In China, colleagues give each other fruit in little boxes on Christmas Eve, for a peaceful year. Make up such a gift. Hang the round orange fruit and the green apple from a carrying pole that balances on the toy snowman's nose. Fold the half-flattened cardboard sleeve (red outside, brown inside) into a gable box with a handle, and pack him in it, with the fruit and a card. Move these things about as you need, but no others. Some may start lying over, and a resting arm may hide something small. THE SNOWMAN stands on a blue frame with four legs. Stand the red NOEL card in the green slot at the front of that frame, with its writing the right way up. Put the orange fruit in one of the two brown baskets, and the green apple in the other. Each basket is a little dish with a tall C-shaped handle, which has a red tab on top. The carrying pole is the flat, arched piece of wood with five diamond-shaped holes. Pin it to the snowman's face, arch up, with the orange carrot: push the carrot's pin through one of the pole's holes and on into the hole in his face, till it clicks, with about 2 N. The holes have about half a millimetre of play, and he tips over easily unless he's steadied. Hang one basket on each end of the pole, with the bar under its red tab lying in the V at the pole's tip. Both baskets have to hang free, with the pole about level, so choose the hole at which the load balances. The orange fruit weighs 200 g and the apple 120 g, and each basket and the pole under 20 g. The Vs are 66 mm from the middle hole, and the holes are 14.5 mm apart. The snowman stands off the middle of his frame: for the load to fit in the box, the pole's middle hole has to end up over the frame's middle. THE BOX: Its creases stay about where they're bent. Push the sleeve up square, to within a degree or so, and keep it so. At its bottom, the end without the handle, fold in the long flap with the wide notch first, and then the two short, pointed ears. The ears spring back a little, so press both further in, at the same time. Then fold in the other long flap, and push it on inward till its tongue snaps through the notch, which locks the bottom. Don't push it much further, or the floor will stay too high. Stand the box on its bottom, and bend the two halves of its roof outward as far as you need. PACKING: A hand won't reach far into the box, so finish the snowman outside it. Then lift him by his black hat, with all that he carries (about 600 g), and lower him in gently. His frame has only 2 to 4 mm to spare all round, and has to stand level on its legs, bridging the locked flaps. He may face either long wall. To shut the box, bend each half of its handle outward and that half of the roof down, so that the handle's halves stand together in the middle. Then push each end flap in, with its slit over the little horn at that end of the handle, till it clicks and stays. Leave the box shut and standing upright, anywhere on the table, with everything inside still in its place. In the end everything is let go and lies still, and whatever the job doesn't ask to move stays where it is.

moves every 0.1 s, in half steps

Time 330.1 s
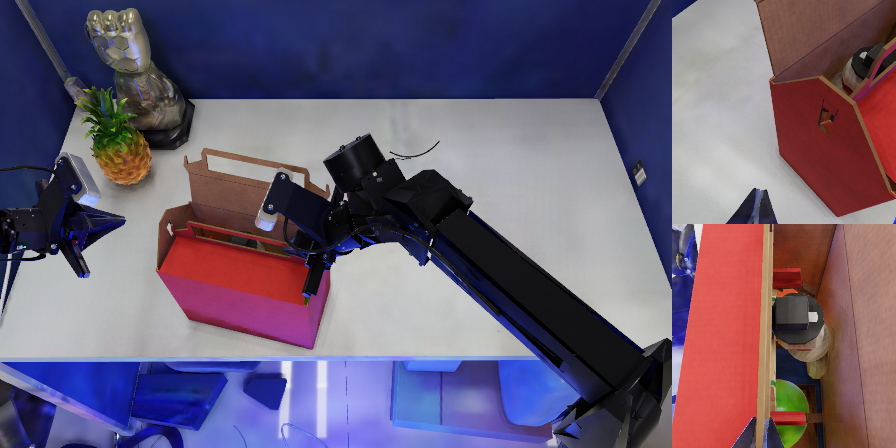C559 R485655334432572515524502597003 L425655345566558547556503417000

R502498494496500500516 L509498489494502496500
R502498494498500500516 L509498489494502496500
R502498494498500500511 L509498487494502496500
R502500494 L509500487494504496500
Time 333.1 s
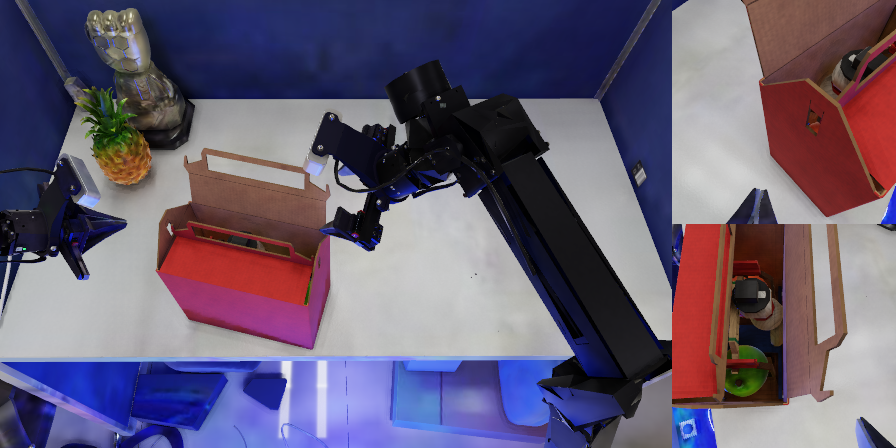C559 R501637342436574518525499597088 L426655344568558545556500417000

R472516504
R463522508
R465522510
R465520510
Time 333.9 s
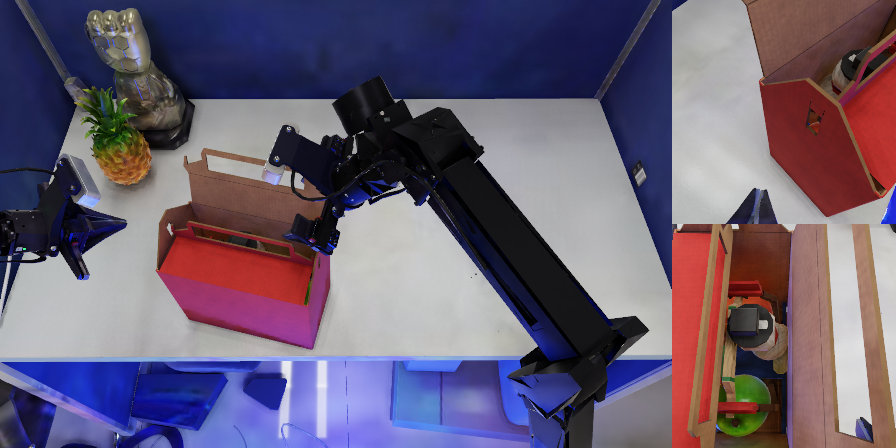C559 R488646345435575516524500597088 L426655344568558545556500417000

R465518510
R476508494500500500491
R486496477500500500491
R492492475500500500484
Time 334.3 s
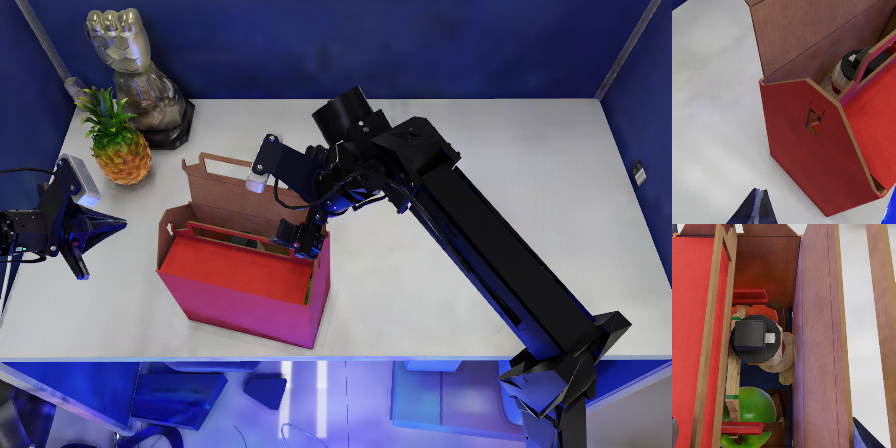C559 R483648343436575515523500597077 L426655344568558545556500417000

R495488480502502500488
R495494486500502498484
R495500486498502496489
R495506484498500494485
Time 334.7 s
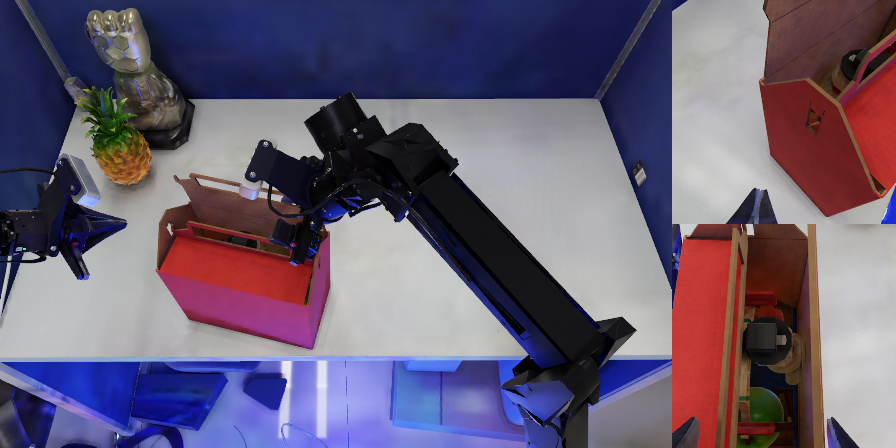C559 R482647341437576516524499597060 L426655344568558545556500417000

R495512484497500492490
R495516486497500492487
R495520486495500492491
R497522488495500490488
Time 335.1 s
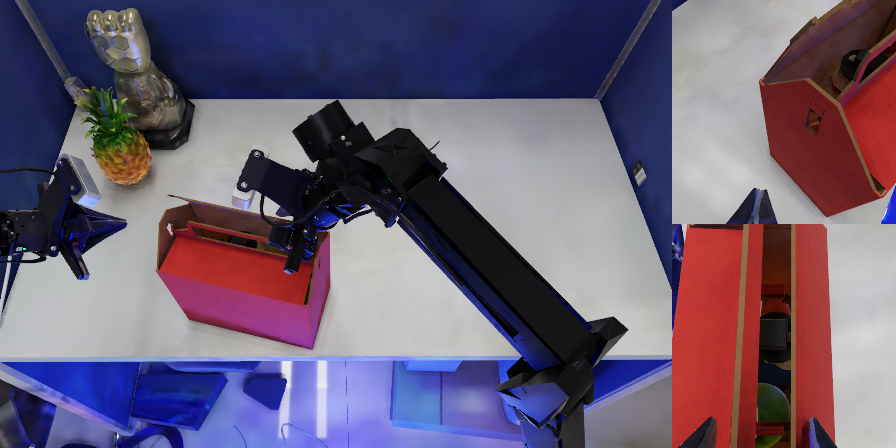C559 R481649339440578516523499597043 L426655344568558545556500417000

R497522488495502490492
R499520488497502490488
R499520490497502492491
R497522490495500492488
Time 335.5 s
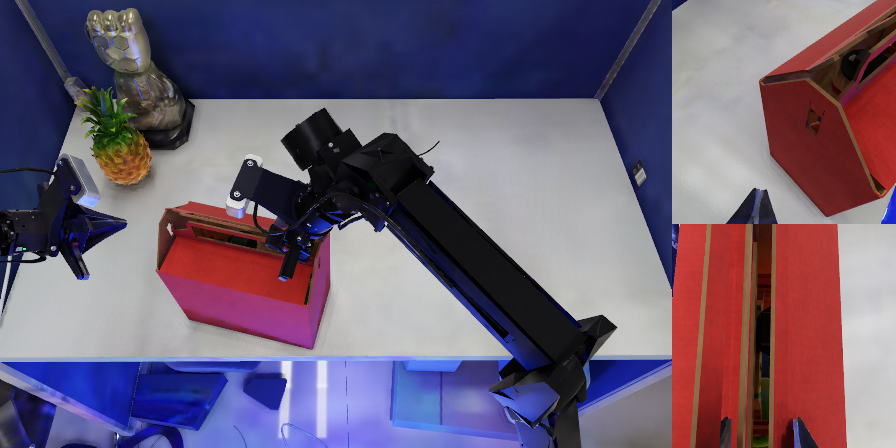C559 R480653338445582515524498597027 L426655344568558545556500417000

R497526490495500490491
R497528492495500490489
R498526494495502490493
R498524494495502492494
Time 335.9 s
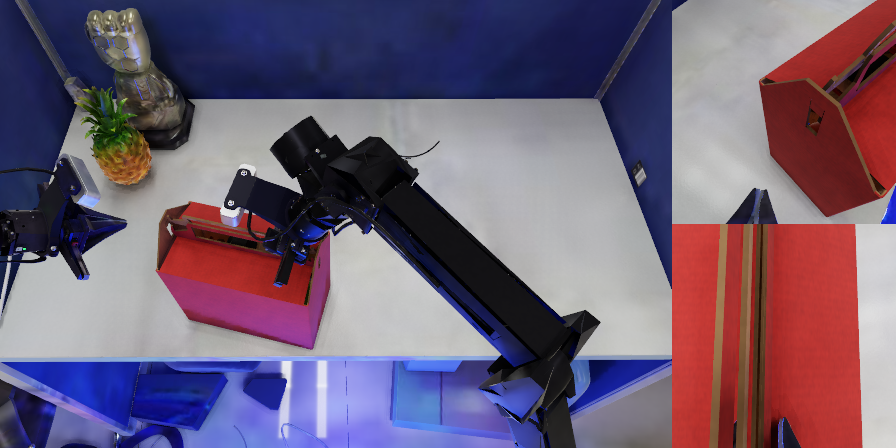C559 R479657337449585513523499597015 L426655344568558545556500417000

R498524494497500492500
R500520494497500492500
R500522494497500492500
R502522496497500492500
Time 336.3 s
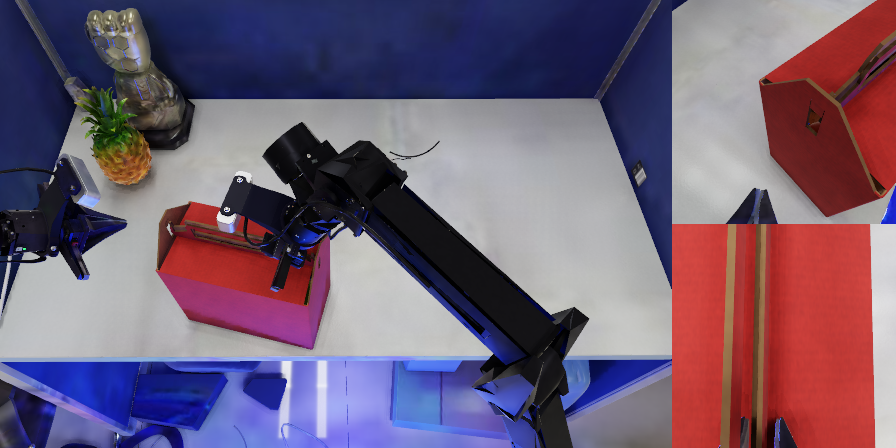C559 R479660336451587512523499597013 L426655344568558545556500417000

R502522496497502492500
R502516498498502494500
R502510498498502496487
R502508498498500496487
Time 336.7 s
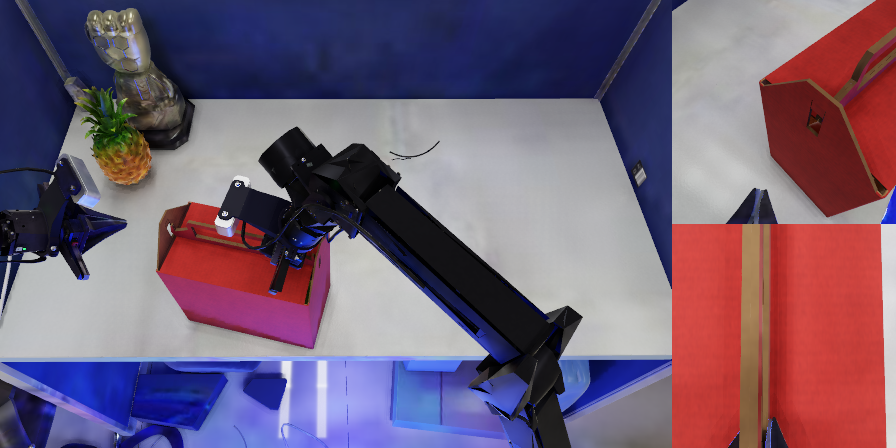C559 R479662336453588512523500597006 L426655344568558545556500417000

R504506500498500496495
R504504498500500498495
R504504498500502498495
hold
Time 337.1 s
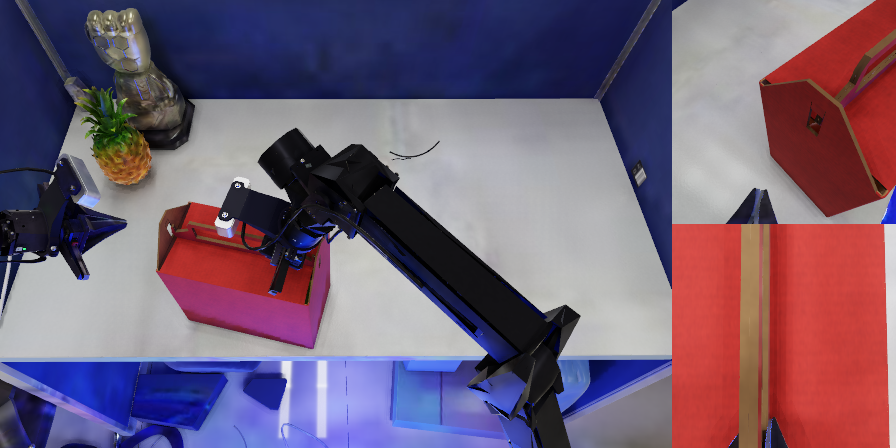C559 R479662336454588511523500597005 L426655344568558545556500417000

hold
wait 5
R502500500 L524502494
R500498500 L547504487
L555502486
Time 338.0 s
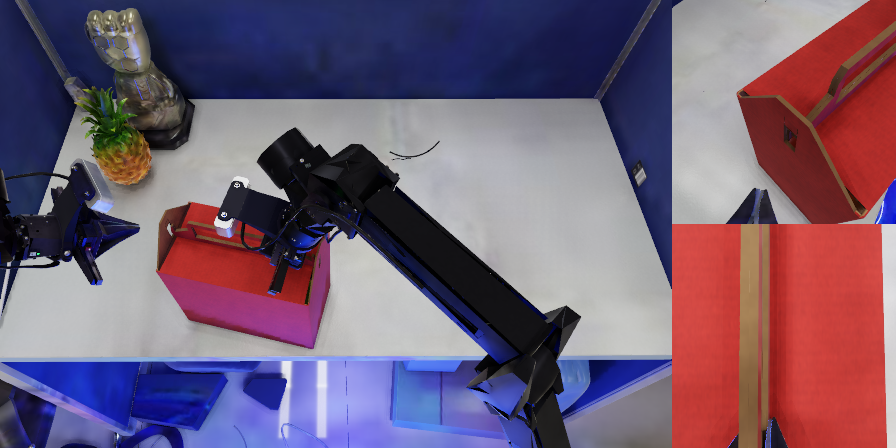C559 R479662336454588512524499597005 L431655342569557544554499416000

L547500491
L530502494
L520502497502496502500
L514504499
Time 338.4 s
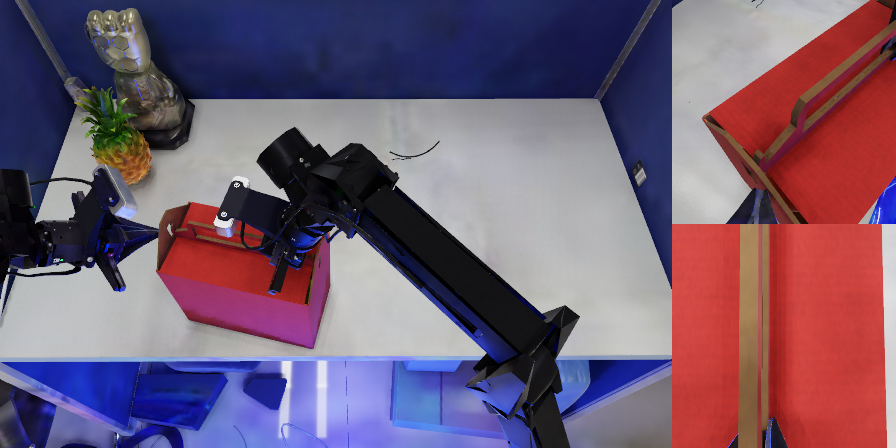C559 R479662336454588512524499597005 L439655340569557545554499416000

L514502499
L514502499
L514504499
L514506499
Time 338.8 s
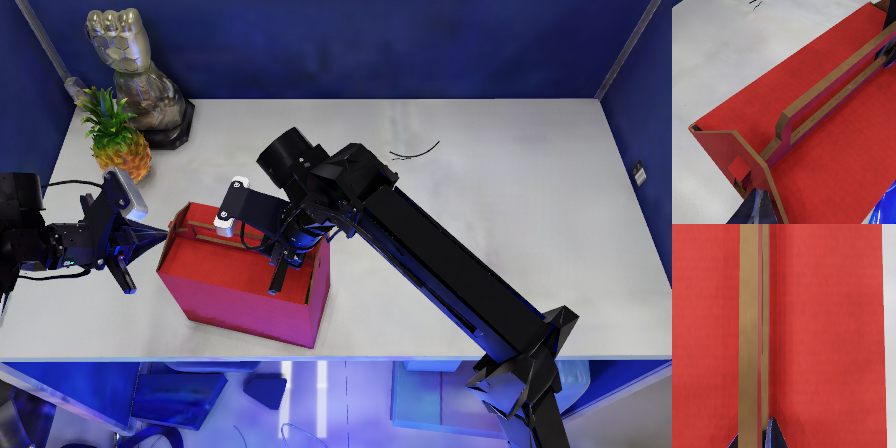C559 R479662336454588512524499597005 L442656340569557545555500416000

L514506497
L514508497
L514510499
L508508501
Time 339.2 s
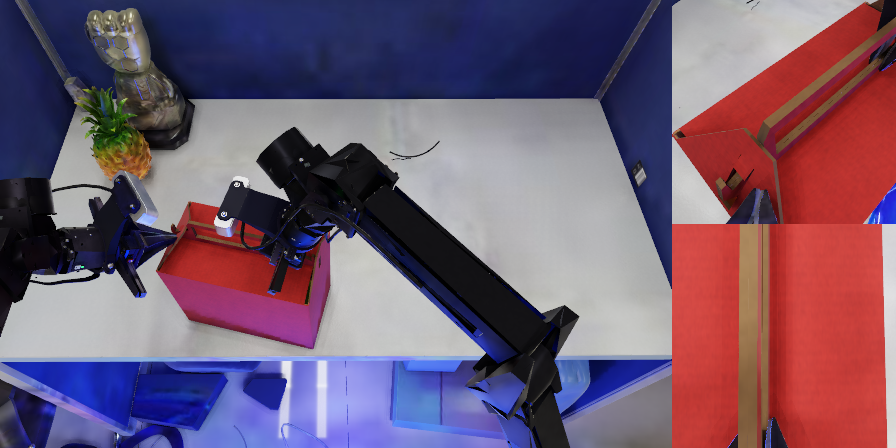C559 R479662336454588512524499597005 L444656339568557546555500417000

L504504500
L488502503
L471500508
L461498509
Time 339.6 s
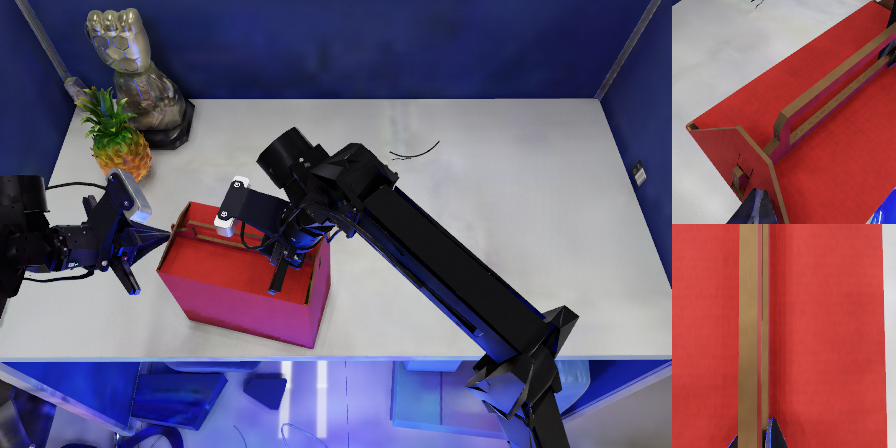C559 R479662336454588512524500597005 L441656340568557546556500417000

L461496507
L478496505
L482498503
L480496505
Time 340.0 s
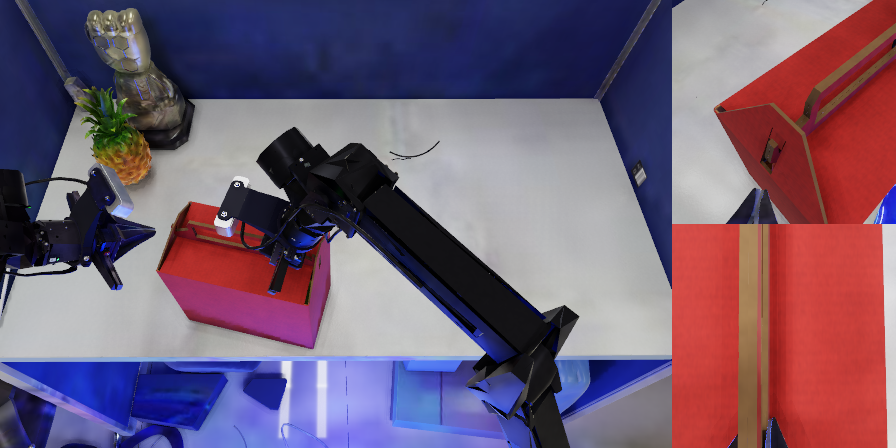C559 R479662336454588512524500597005 L436656341568557546556500417000

L476496506
L488498503
L490498501
L488498501
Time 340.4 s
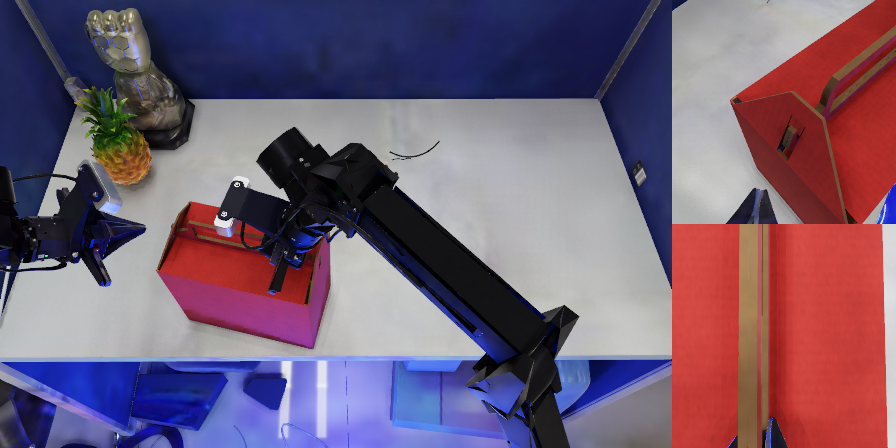C559 R479662336454588512524500597005 L432655342568557546556500417000

L486498503
L488498503
L486498503
L490498501
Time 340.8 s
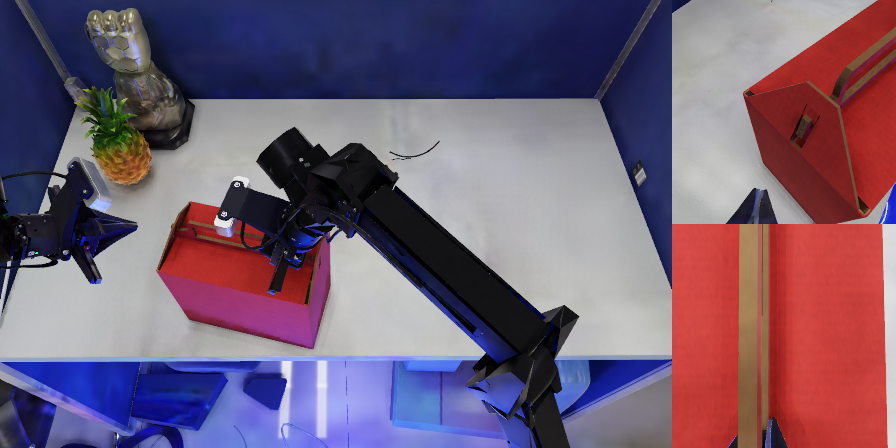C559 R479662336454588512524500597005 L430655343568557546556500417000

L496500500
hold
hold
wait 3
R500498500500500500517
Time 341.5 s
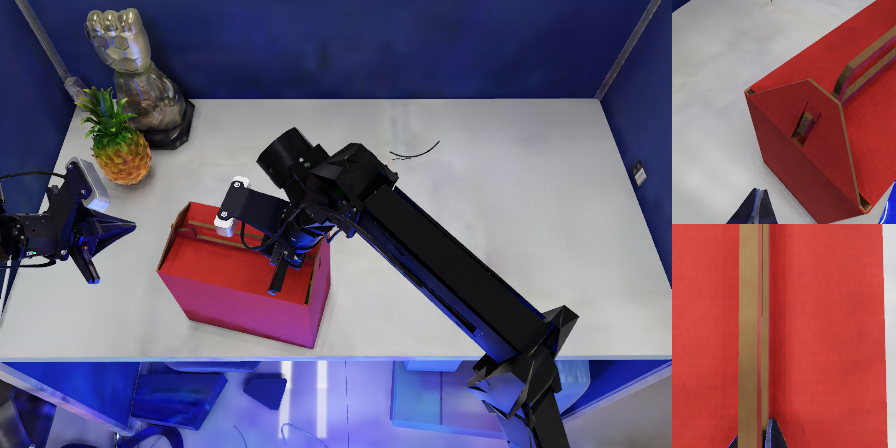C559 R479662336455588512524499597007 L429655343568557546556500417000

R500498500500500500517
R498498498500500500512
R498496498
R496496498
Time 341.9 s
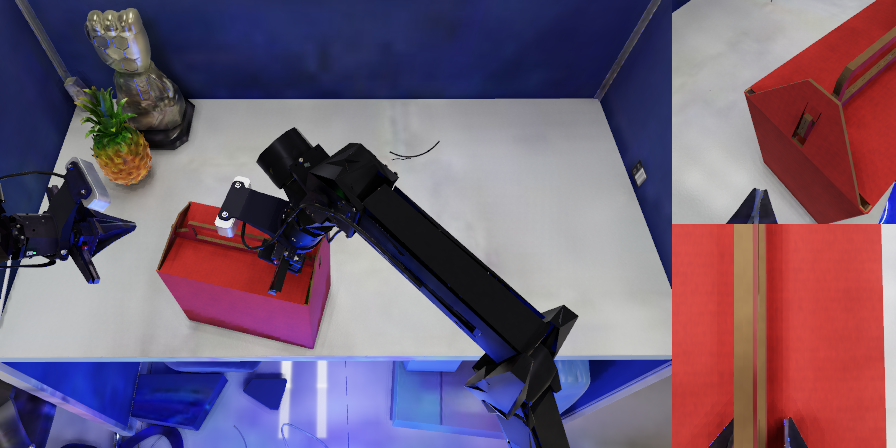C559 R479662336455589512525499597021 L429655343568557546556500417000

R496496498
R496496498
R508472497501498512500
R520446493505498522500
R525424490508498531500
R518412493512496537500
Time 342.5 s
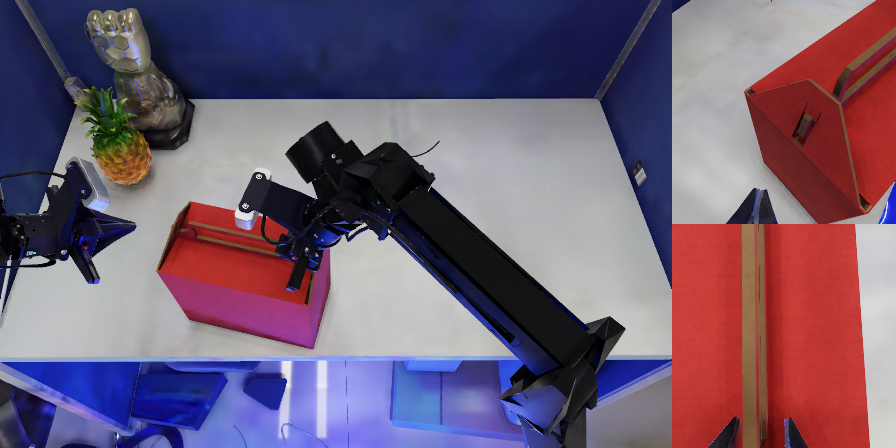C559 R485655335447584514526500596021 L429655343568557546556500417000

R521420487512498535500
R527428484510498533500
R540444477510504529489
R550462469508510525489
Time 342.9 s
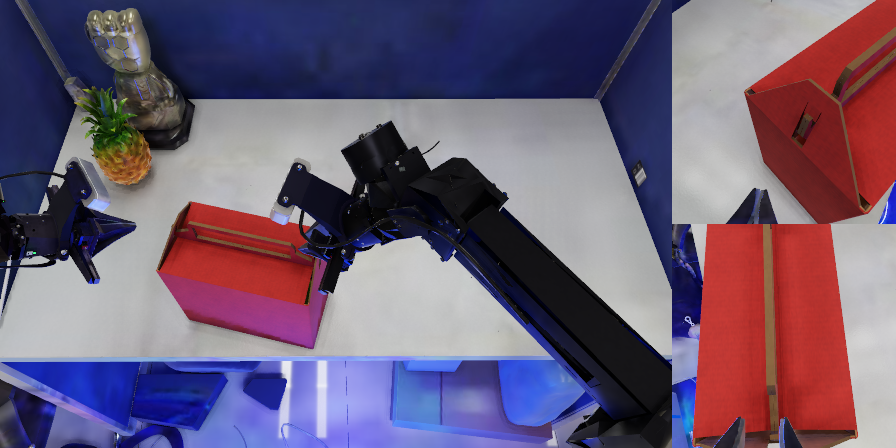C559 R494647331436574520530500596014 L429655343568557546556500417000

R546472473507512518493
R544476475509512519488
R546482473509512519490
R536482478507510517500
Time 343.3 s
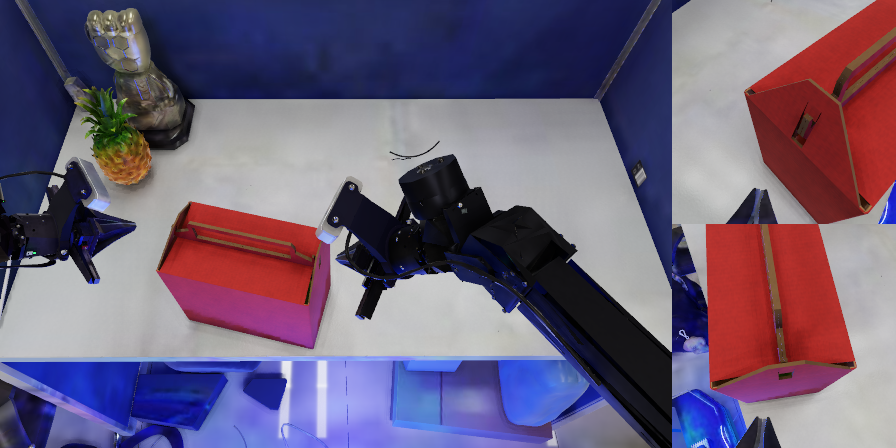C559 R503646326434570527538500593000 L429655343568557546556500417000

R513498491505504514500
R496516498503500510500
R490516499503498508500
R488506501505498508500
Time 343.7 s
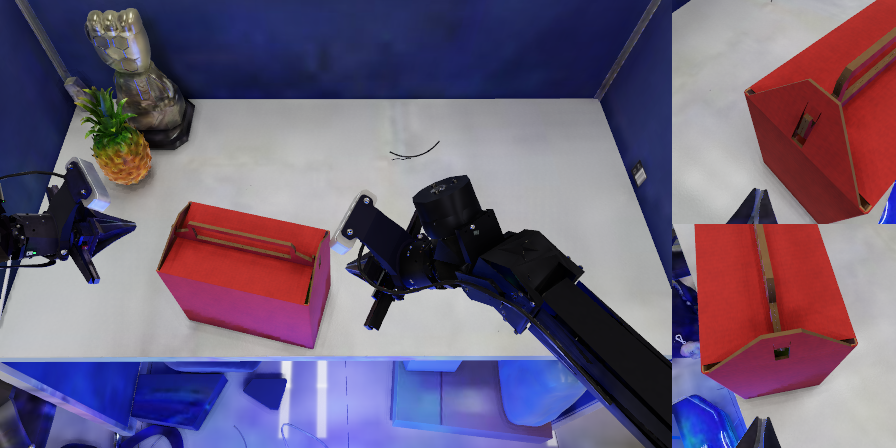C559 R507651325433567530542500591000 L429655343568557546556500417000

R486502501505498508500
R486500501506498506500
R488498501506498506500
R488498503506498506500
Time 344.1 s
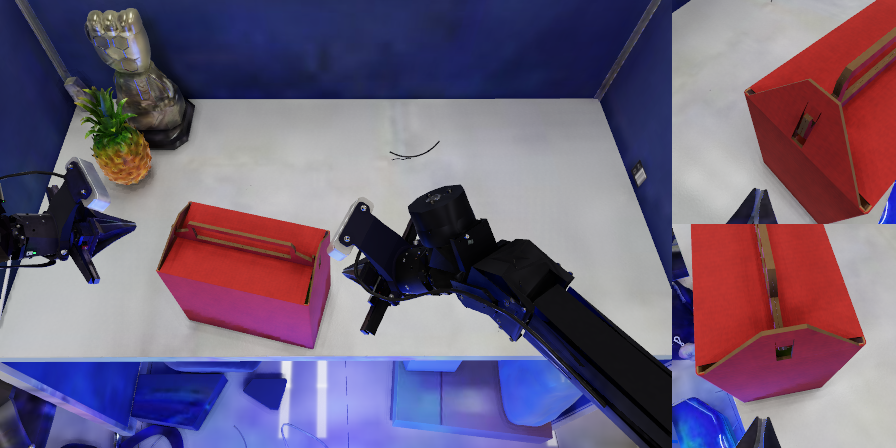C559 R506655325432567531542500591000 L429655343568557546556500417000

R488498503506498506500
R488498503506498506500
R490496501504498506500
R490490501504498506500
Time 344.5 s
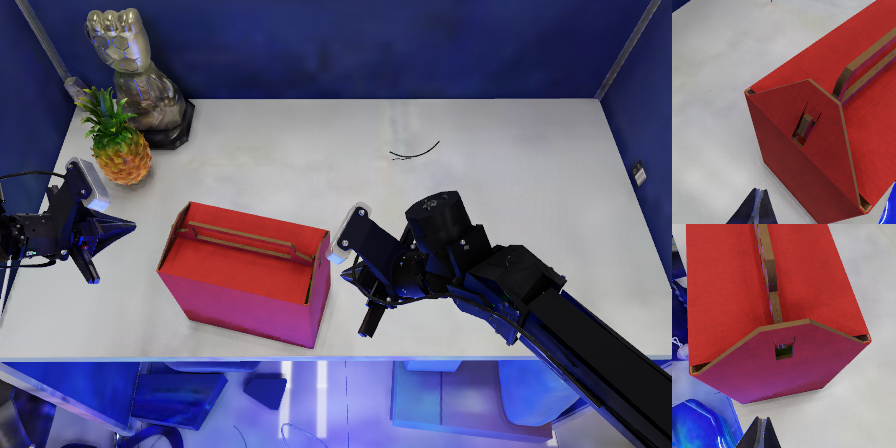C559 R505657325432566531542500591000 L429655343568557546556500417000

R490486501504496504500
R492486501504496504500
R492486499504496504500
R492486499504498504500
R492486499504498504500
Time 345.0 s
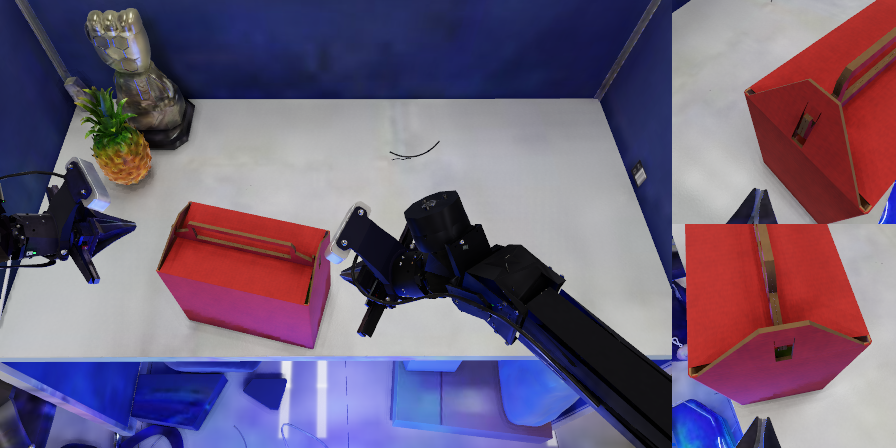C559 R505657325432566531542500591000 L429655343568557546556500417000

R492486499504496504500
R494484500504496506500
R494484500504496506500
R492484499504496506500
R490484497504496506500
R490484497504496506500
R492486499504496504500
R474482504506496506500
R455478511505494508500
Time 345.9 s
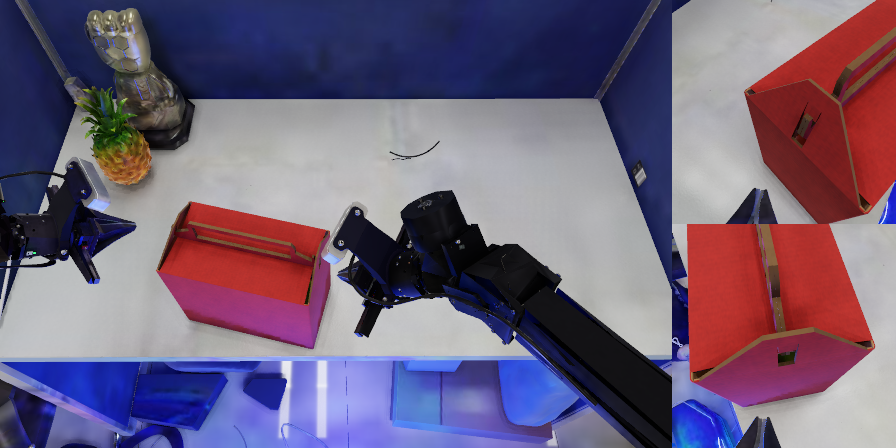C559 R503657325432566531541500591000 L429655343568557546556500417000

R453478513505496508500
R463478512505498508500
R471480508506498506500
R474480506506498506500
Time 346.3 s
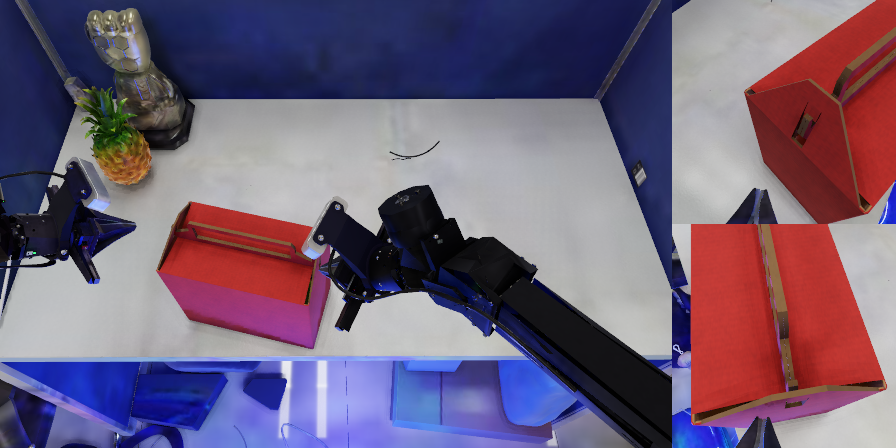C559 R498656327431565531540500592000 L429655343568557546556500417000

R476480506504498506500
R476480506504498506500
R476484506504498506500
R476486504504498506500
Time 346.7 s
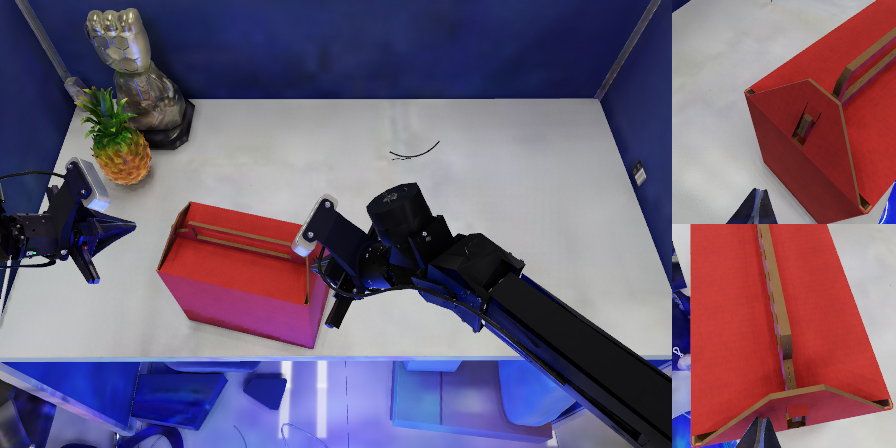C559 R495656327431565531540500591000 L429655343568557546556500417000

R476486504504498506500
R476486504504498506500
R476488504506498506500
R476488504506498506500
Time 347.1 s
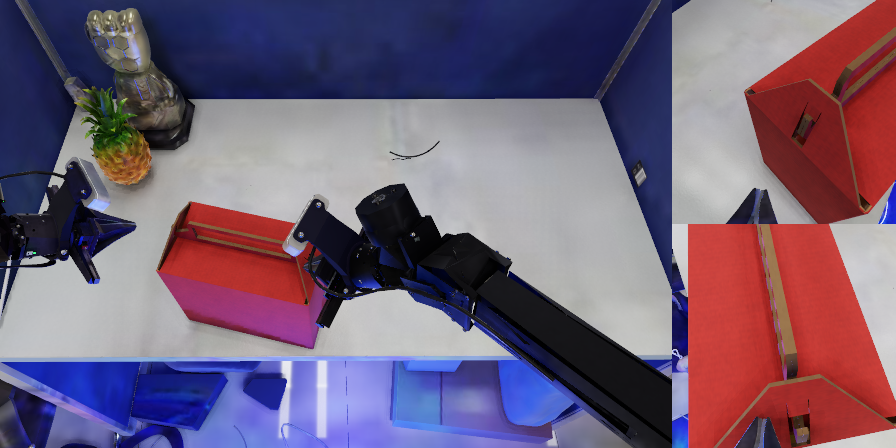C559 R492657328431565531541500591000 L429655343568557546556500417000

R482486505504496506500
R486484503504496506500
R504482498504496506500
R520480493504496506500
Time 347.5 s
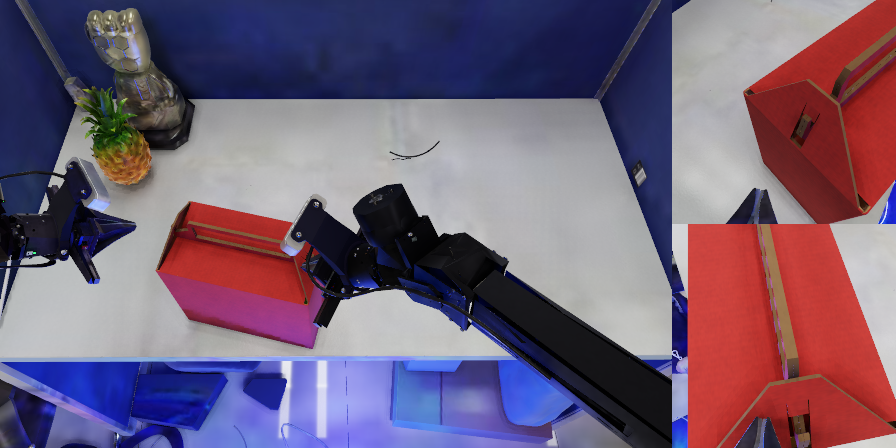C559 R492657328431565531541500591000 L429655343568557546556500417000

R531478488504496506500
R531478486504496504500
R515482489504496504500
R513484491504494504500
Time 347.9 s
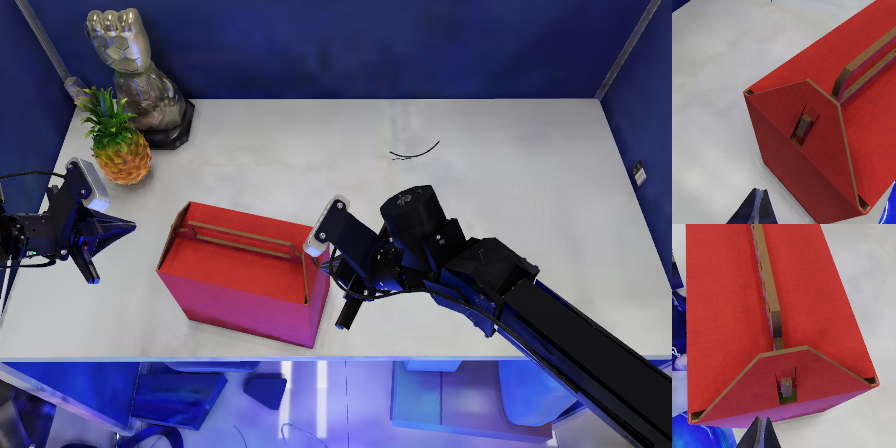C559 R498656327431565532542499591000 L429655343568557546556500417000

R517484491502494504500
R519482491502494506500
R507484492504494506500
R505486492504494504500
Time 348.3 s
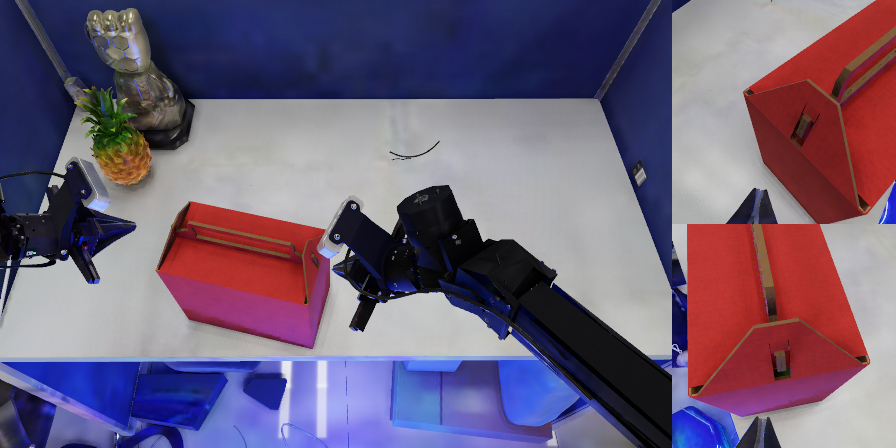C559 R502656326431565532541500591000 L429655343568557546556500417000

R505484492504496504500
R507484490504496504500
R509484493504496504500
R509484493502494504500
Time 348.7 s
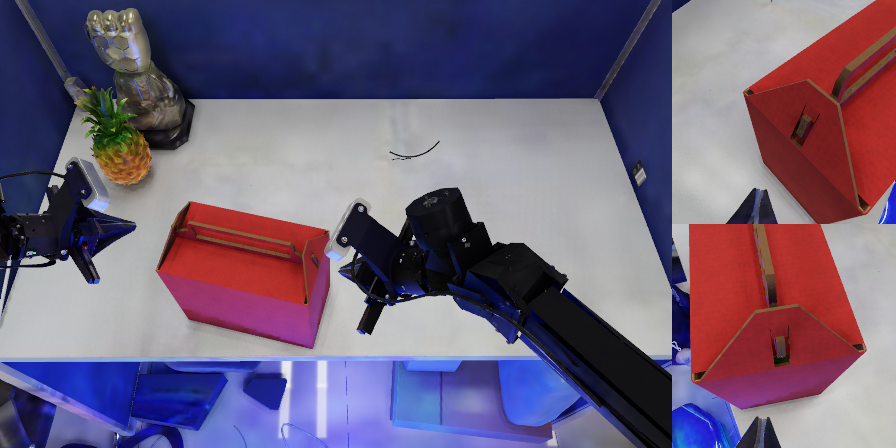C559 R505655325431565532541499591000 L429655343568557546556500417000

R504484494502494506500
R498486494504494506500
R494486496504496506500
R492486497504496504500
